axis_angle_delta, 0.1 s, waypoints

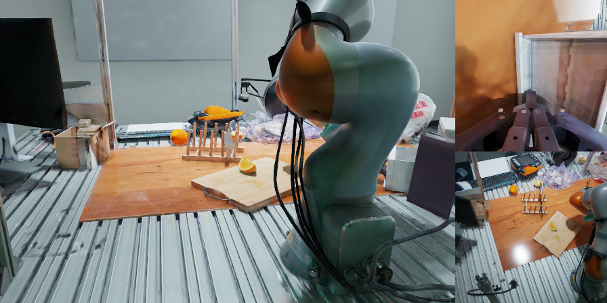R 333 -332 23, -43 -61 -66, -39 -54 75, 0. Camera -584 314 407, 94 -17 -29, -18 -98 0

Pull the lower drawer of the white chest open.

position: 0.9 1.1 0.5; rotation: 0.75 -0.15 -0.65 0.4
